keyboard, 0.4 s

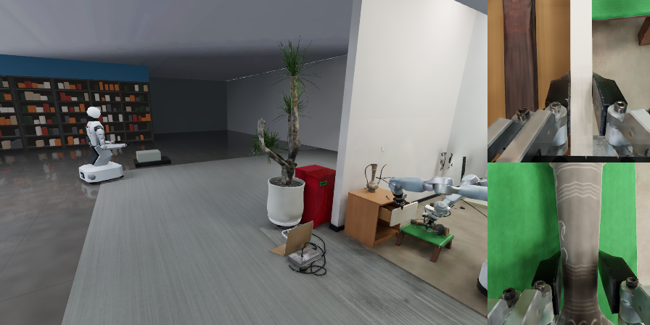R 1722 1097 1928, 13 90 42, 78 -35 51, 29. L 1357 856 1815, 42 88 22, 47 -1 -88, 16. Camera 1271, 0 24 97, 100 0 0

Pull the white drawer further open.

R> d2 r43 s15 q2 j2 z29 L> d7 f1 s12 x4
